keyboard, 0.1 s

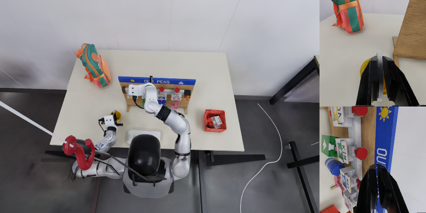R -58 741 497, -15 71 69, 1 -70 71, 0. L -267 960 440, -5 25 97, 100 -2 6, 6. Camera 1069, 1 89 46, 100 -1 0

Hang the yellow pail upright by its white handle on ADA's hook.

L> a1 w1 q4 x6
